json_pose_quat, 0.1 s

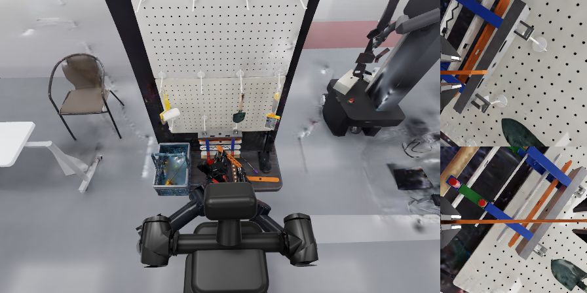R 474 -91 193, 96 10 28, -9 -81 58, 4. L 484 19 348, 99 -15 -5, -9 -82 57, 25. Camera -156 18 1342, 57 1 -82, 0 -100 -1
{"right": {"position": [0.474, -0.091, 0.193], "rotation": [0.215, 0.560, 0.219, 0.770], "gripper": 0.004}, "left": {"position": [0.484, 0.019, 0.348], "rotation": [0.255, 0.707, 0.163, 0.639], "gripper": 0.025}}

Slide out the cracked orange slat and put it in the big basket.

{"right": {"rotation": [0.215, 0.559, 0.219, 0.770], "gripper": 0.000}, "left": {"position": [0.492, 0.018, 0.348], "rotation": [0.258, 0.706, 0.166, 0.638], "gripper": 0.026}}
